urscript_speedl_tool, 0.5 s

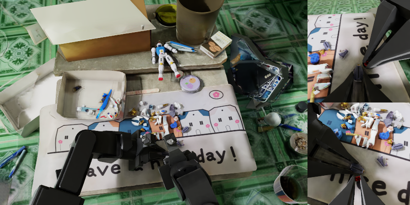R 45 754 219, -25 77 59, 91 -1 41, 9. L 21 772 238, 87 49 3, 4 0 -100, 16. Camera 787, 0 88 47, 100 0 0

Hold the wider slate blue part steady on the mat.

speedl(in_tool([0.001, 0.001, 0.000, 0.00, 0.00, 0.00]), a=5) # right
rq_move(251) # right
speedl(in_tool([0.002, 0.000, 0.000, -0.01, 0.00, 0.01]), a=5) # left
rq_move(225) # left
